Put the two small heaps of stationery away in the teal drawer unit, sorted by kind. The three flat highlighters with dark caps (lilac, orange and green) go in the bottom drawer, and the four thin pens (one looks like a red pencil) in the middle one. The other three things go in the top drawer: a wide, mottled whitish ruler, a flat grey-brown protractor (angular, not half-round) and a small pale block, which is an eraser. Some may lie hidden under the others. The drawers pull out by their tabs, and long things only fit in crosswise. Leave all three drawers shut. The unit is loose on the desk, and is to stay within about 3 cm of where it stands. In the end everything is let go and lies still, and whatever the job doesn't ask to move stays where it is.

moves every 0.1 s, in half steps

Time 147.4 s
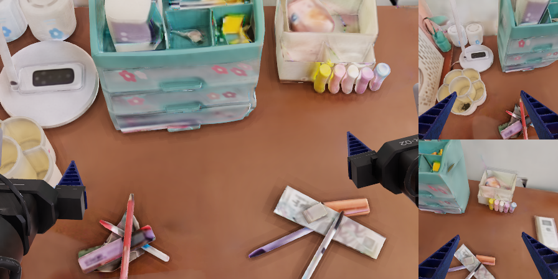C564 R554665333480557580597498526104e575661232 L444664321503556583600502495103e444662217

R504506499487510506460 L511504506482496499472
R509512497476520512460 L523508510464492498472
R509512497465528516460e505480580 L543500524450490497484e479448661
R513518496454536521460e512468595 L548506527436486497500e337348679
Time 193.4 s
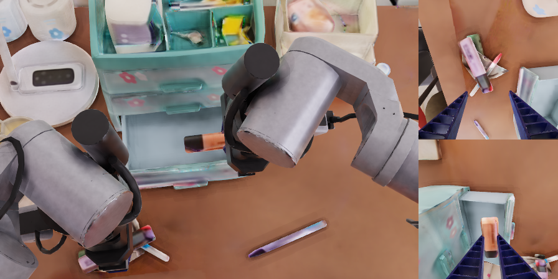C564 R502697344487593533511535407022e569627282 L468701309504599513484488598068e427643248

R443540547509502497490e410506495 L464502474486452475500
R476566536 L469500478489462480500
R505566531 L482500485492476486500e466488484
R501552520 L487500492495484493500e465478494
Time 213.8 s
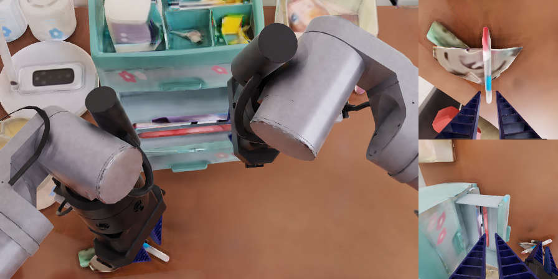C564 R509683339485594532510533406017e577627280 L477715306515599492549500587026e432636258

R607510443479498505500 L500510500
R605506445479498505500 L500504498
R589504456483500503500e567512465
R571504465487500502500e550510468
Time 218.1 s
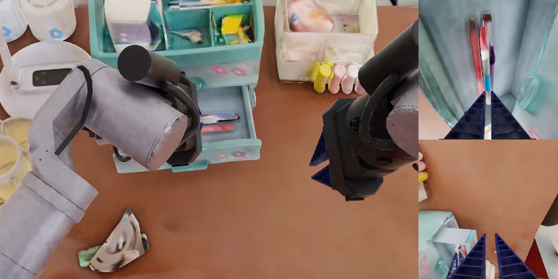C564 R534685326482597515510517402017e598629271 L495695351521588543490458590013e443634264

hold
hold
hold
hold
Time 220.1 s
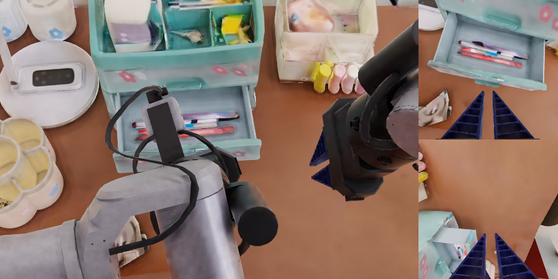C564 R534685326482597515510517402017e598629271 L492689329494578562596488525015e435627266

L497524491509534528500
L497514495507522519500
L500508498504512513500
L500502500503506507500
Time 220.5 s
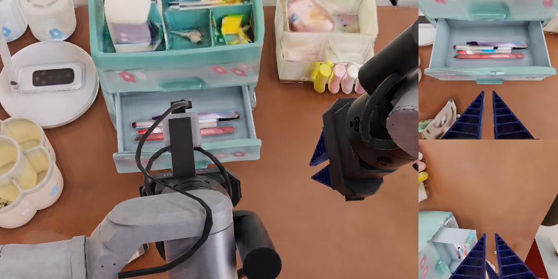C564 R534685326482597515510517402017e598629271 L491692328493575566599500511015e435627266

Le501508496
hold
hold
hold
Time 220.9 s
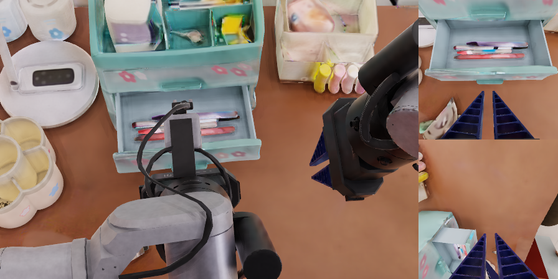C564 R534685326482597515510517402017e598629271 L491692328493574566599501510015e435628266

hold
L498508524508498499540
L496518548514498500540
L489522565518498503540
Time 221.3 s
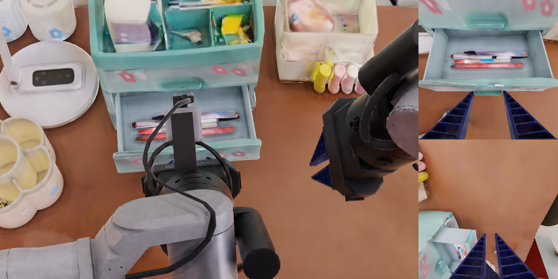C564 R534685326482597515510517402017e598629271 L492694335493569572599499510055e437629266

L487512579522500504526
L484506584522498504514
L482504584522498504500
L487502565514498502500e521514497
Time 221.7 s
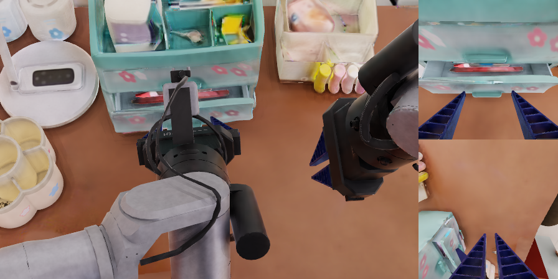C564 R534685326482597515510517402017e598629271 L490695352492557582599500510075e441631266

L487502542e516510499
L493502529
L492500525
L495498517
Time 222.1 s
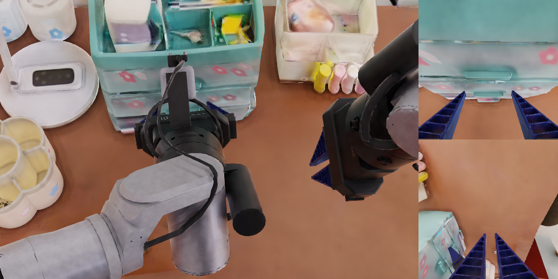C564 R534685326482597515510517402017e598629271 L488695358491556582599500511075e444632266

L496498511
L499500506
hold
L500478490
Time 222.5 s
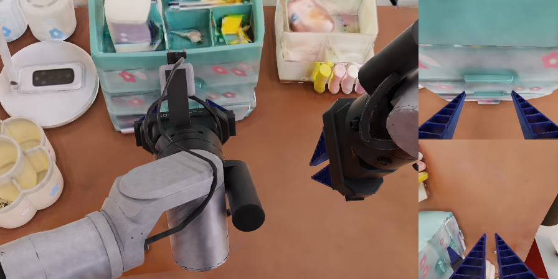C564 R534685326482597515510517402017e598629271 L488695358491556582599500511075e444631266

L502460476
L505454493
L504460511
L497472520
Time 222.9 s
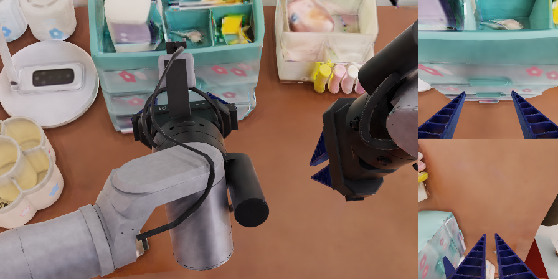C564 R534685326482597515510517402017e598629271 L489687357491556582599500511075e441629267

L497488516
L497496508
hold
hold
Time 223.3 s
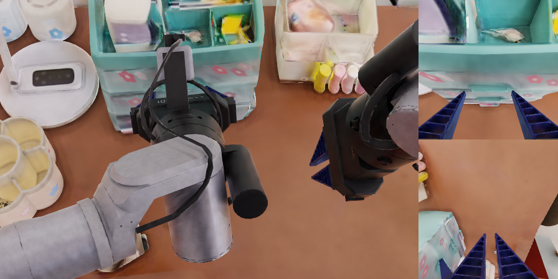C564 R534685326482597515510517402017e598629271 L488686359491556582599500511075e442628268

hold
L500500502500500500465
L500500500500500500465
L500500500500500500479
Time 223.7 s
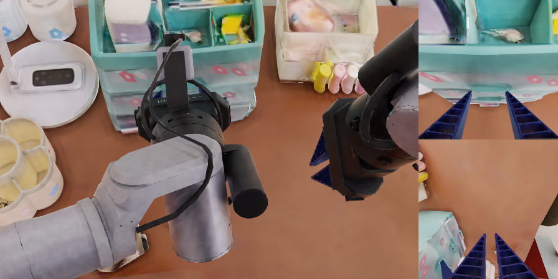C564 R534685326482597515510517402017e598629271 L488686359491556582599500511056e441628268

L500500500500500500485
L500500500500500500485
L500500500500500500485
L501500482496500499490
L504500464490500498490
L507500444486500498490
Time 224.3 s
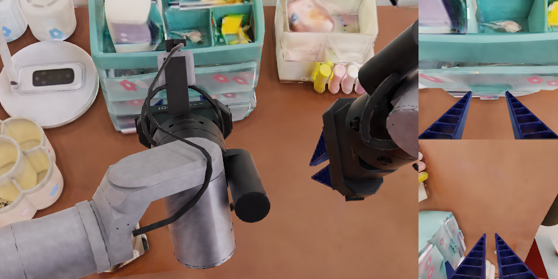C564 R534685326482597515510517402017e598629271 L489686354491560579599500511056e440627268

L508500432482500497490
L508500428480500497490
L508498430482500497490
L506498442484500497490
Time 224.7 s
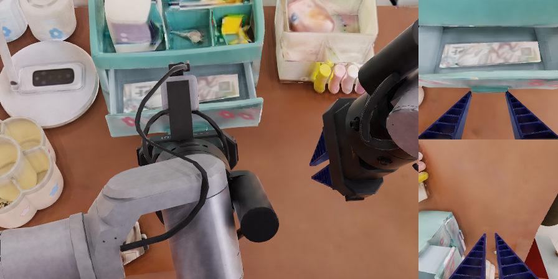C564 R534685326482597515510517402017e598629271 L490686339492571570599500511056e437627267

L504498454488500498490e491512490
L503498470492500499490e495514491
L503500480
L501500492
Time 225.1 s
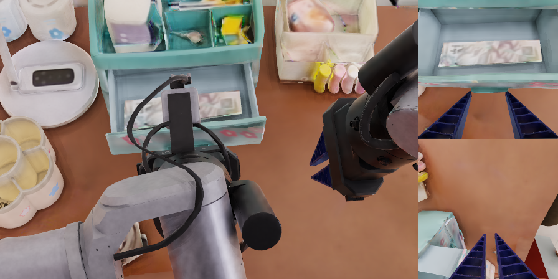C564 R534685326482597515510517402017e598629271 L491686333493574567599500510056e436628266

hold
hold
hold
L500500500500500498514
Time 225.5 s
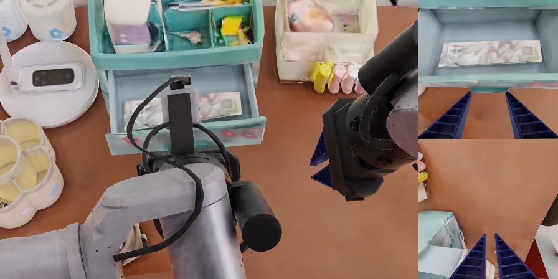C564 R534685326482597515510517402017e598629271 L491686333493574567599500511057e436628266

L500500500500500498513
L500500500500500500509
hold
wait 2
L497486481498496500500
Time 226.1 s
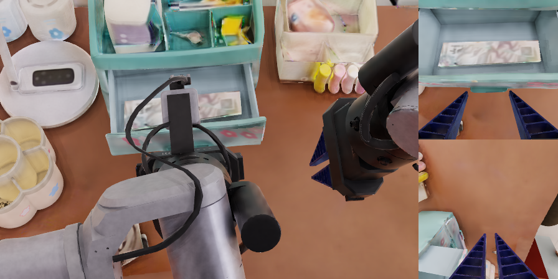C564 R534685326482597515510517402017e598629271 L491686332492574566599500511068e436629266

L494470462498492498500
L486480463496468485500
L473500469494444477500
L467514470492436474500
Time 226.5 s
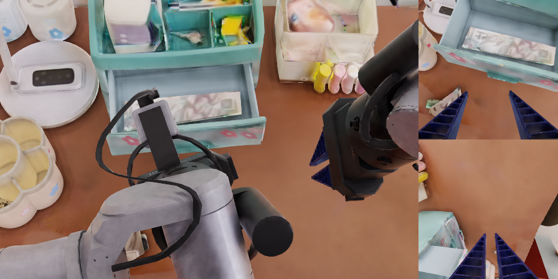C564 R534685326482597515510517402017e598629271 L486683325483578560591489540068e437631265

L462516473490434474500
L460516473490434474500
L460514473493434472500e497508493
L462516471493434472500e483488503
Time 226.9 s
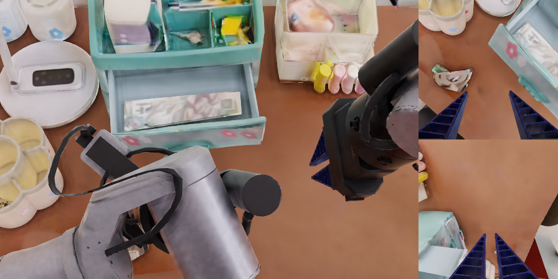C564 R534685326482597515510517402017e598629271 L478687319473586544556477579068e438635262

L458512474492436476500
L459510477492436476500
L459512477492434474500
L461516477492436474500
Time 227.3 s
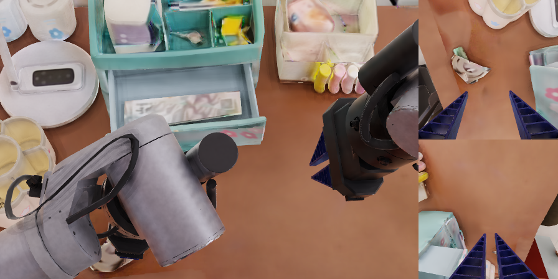C564 R534685326482597515510517402017e598629271 L471689314474593525507476597068e433633262

L464520476492436474500
L469526478490434474500e473506481
L473532481490434474500e473506481
L476538486492434474500
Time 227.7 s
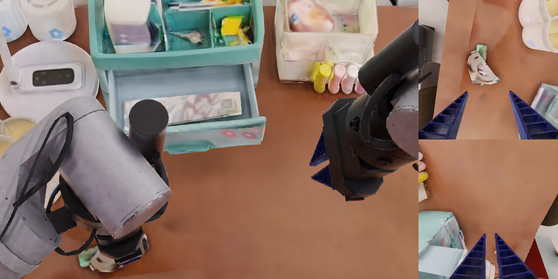C564 R534685326482597515510517402017e598629271 L465695309485598509456485589068e428635258

L480544486492434474500
L486538487492446478500
L491530490493458481500e474500483
L495518495496472487500e473488493
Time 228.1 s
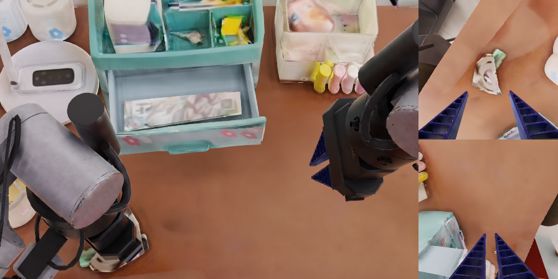C564 R534685326482597515510517402017e598629271 L462702307498600501425498567068e424638253

L489512496499484496500
L500506498498492498500
hold
hold
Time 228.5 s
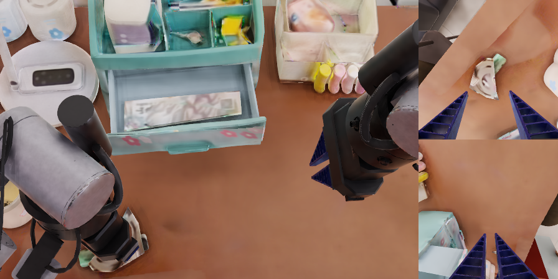C564 R534685326482597515510517402017e598629271 L462703307500600500422500562068e423637252

hold
hold
L506516501500500500512
L508532503500500500512
